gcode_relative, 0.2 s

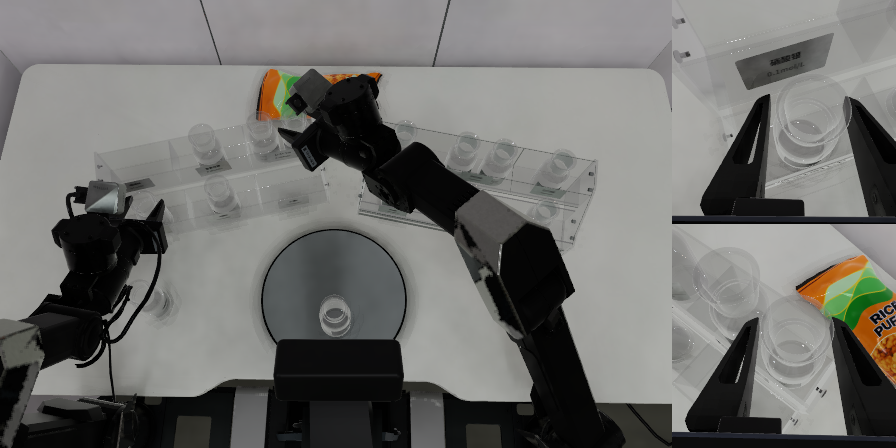R 436 75 143, 55 67 -49, 77 -64 0, 46. L 321 305 84, 87 -7 -48, -7 -100 3, 47. Camera 0 -1 865, 36 2 -93, 3 -100 -1

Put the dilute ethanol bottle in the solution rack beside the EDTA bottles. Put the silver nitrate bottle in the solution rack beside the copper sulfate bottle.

T1 G91 G1 X-1.1 Y-0.6 Z1.2 A0.1 B-0.2 C0.0 S51.2
T2 G91 G1 X0.6 Y-0.1 Z1.1 A-0.1 B-0.3 C0.0 S52.3
